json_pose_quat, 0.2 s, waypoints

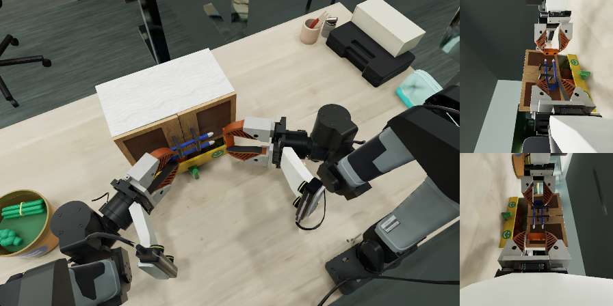R 333 -86 137, 57 82 -7, 11 1 99, 54. L 349 53 143, 48 -87 -5, -10 0 -100, 36. Camera 66 58 659, 41 -21 -89, -46 -89 0
{"right": {"position": [0.333, -0.086, 0.137], "rotation": [0.179, 0.249, 0.688, 0.658], "gripper": 0.054}, "left": {"position": [0.349, 0.053, 0.143], "rotation": [0.145, -0.210, 0.694, -0.673], "gripper": 0.036}}

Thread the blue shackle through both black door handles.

{"right": {"position": [0.338, -0.081, 0.144], "rotation": [0.176, 0.244, 0.683, 0.665], "gripper": 0.039}, "left": {"rotation": [0.146, -0.209, 0.694, -0.674], "gripper": 0.021}}
